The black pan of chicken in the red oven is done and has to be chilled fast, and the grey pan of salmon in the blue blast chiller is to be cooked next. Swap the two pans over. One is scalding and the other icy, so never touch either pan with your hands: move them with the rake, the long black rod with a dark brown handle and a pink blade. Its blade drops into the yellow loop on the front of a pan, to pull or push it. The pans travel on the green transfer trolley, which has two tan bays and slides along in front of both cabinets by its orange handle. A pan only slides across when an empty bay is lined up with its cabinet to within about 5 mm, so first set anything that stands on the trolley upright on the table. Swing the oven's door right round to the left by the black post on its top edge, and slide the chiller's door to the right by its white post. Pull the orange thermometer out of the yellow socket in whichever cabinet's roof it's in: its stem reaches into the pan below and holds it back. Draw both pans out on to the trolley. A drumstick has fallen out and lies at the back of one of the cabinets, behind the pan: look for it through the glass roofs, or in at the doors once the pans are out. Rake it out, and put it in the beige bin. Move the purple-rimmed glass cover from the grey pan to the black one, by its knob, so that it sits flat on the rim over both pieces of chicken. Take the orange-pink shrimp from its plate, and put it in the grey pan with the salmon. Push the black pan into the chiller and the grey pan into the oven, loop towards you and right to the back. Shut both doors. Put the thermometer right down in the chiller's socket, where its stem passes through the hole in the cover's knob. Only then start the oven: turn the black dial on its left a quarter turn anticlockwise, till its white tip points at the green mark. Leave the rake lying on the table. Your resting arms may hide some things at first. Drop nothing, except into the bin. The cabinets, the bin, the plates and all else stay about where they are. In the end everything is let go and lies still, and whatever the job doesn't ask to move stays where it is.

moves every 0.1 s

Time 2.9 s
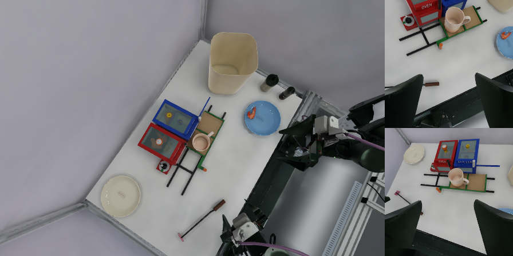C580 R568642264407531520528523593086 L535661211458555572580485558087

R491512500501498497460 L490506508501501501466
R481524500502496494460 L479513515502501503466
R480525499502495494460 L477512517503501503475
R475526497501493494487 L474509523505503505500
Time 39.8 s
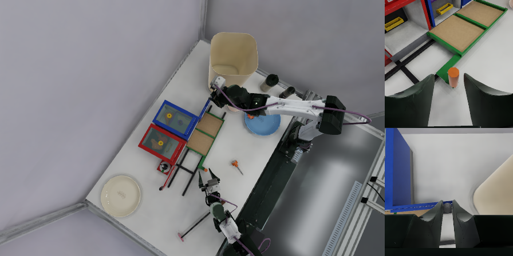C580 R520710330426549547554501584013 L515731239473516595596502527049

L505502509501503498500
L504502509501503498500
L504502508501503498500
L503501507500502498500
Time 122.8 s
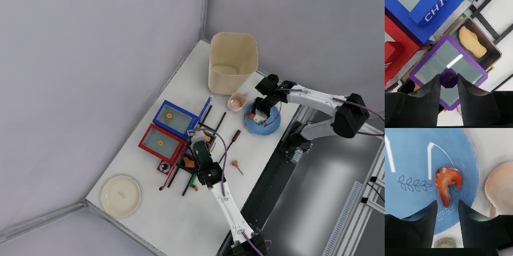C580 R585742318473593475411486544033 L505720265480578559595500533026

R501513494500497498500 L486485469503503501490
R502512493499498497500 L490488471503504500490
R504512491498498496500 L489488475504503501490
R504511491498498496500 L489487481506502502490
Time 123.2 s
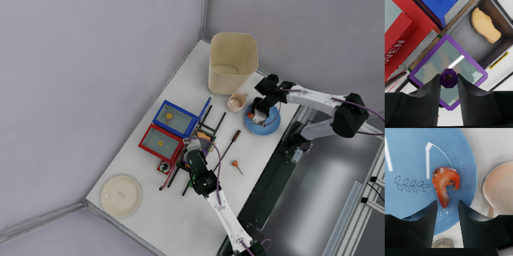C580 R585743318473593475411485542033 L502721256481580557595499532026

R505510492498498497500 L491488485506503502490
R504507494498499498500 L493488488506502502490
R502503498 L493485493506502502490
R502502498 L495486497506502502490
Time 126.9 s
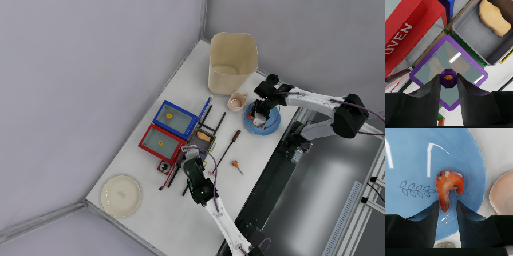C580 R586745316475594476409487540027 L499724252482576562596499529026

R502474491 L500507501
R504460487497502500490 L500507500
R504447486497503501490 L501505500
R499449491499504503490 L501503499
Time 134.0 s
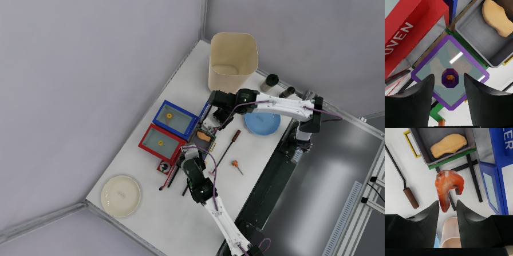C580 R530715295464588469435500576027 L499726251481577561595499531049

R485502483501516497490 L506462481503501501500
R481502480501520496490 L505452476509502503500
R481503484501520497490 L501449480514502506500
R479508485501523495490 L497457475520502508500
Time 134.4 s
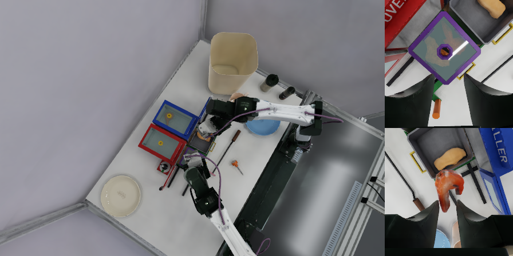C580 R526711288461588474443499582027 L504720243483578560595497531049

R479515485501526493490 L495468473524503511500
R482517489501521493490 L494477483521503510500
R483517486500522493490 L491475487525504513500
R483516485501524493490 L487468492530505516500
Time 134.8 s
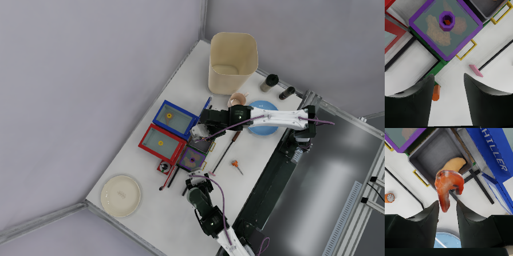C580 R520712283459590483461500592027 L507721229482570569595493532049

R485513490501521494490 L487470494527505515500
R485515486501522492490 L488470489528505516500
R488517484501523491490 L487467492530506518500
R490517489501521491490 L489472493526506517500
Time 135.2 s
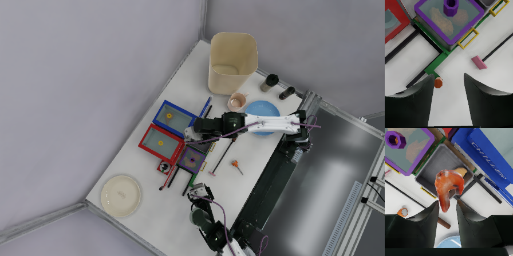C580 R514711277458590490478501597027 L508724219479555580594491531049

R493525489501519491490 L490477489525505517500
R497531492501517491490 L490480489525506518500
R496532495502516492490 L491486487524505518500
R497537497502512494490 L490490487525505519500
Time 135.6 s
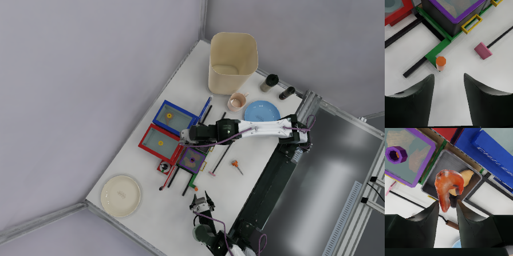C580 R512716274462592495491502600027 L509730211476542587594488531049

R498538500502508495490 L488486494525506521500
R498537502502505496490 L487486496524507521500
R497533503502504498490 L484481509520506520500
R494526503502503500490 L480470521517506522500
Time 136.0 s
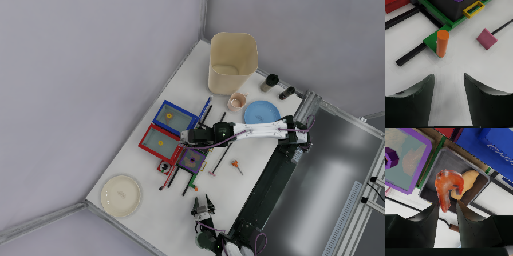C580 R513723273465594496494502600027 L511738206476532592594484530049

R495525503501503500490 L477465527514505522500
R496519503 L479466525512503520500
R496517502 L479469522510501517500
R497516502 L477472519508500516500
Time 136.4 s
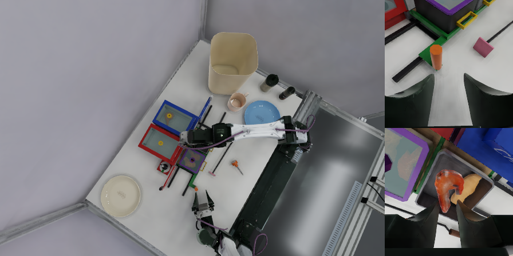C580 R513728273465594497495502600027 L511737212479524595597489524049

R497515503 L475474518507499514500
R498515503 L474476518507498514500
R499515503 L474477518506498513500
R499514503 L476477517506498512500
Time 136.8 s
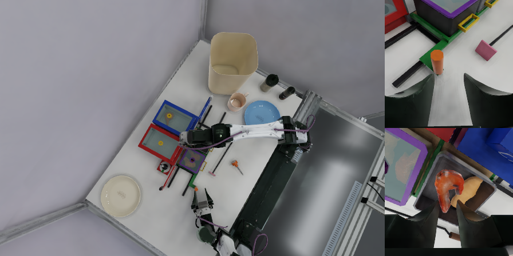C580 R512730273465594497495502600027 L510738214479524595597491524049

R499512503 L476475514507498512500
R499509502 L477475512507498512500
R499508502 L478476511507498512500
R500509503 L479475511506499512500
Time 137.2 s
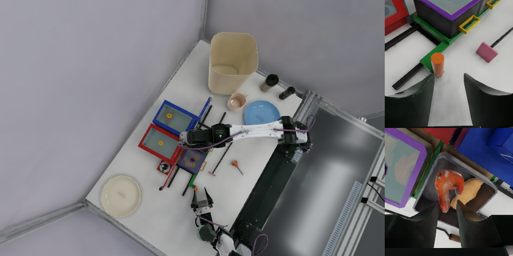C580 R512731273464593497495502600027 L509738214478523595597491524049

R501508503 L479475511506499512500
R501508503 L479476510506499512500
R501507503 L482478509506499511500
R500505502 L489484505504499508500
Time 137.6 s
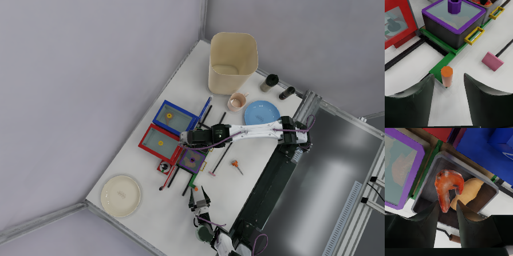C580 R512732274465593497496501600027 L505733217476517596597497525049

R499503502 L495492502502500504500
R500503501 L498497501
R501503501
R501503500
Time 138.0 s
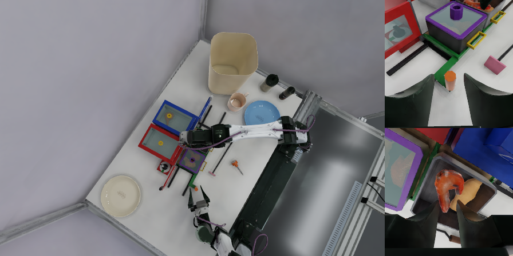C580 R512732274464593498497501600027 L504731217475515596597499525049

R501503500
R501503500
R501502500
R501502500
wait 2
R500501500500500499514
R500501500500500499511
R500501500500500499510
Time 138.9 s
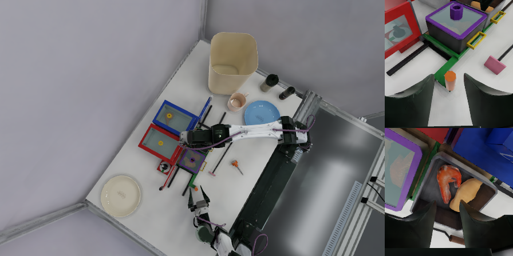C580 R512732274465593498497501600037 L503731217475515596597499525049

hold
hold
hold
R499481500
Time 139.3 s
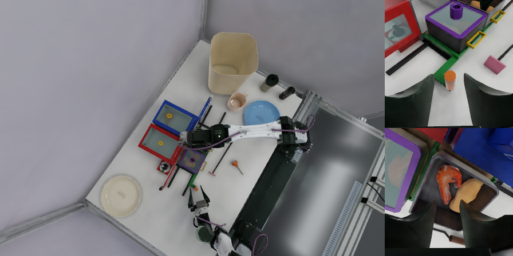C580 R512733274466594498497501600038 L504732217475516596597499525049

R500466500
R504448501500498502506
R512439503499496502506
R529461507498490503505
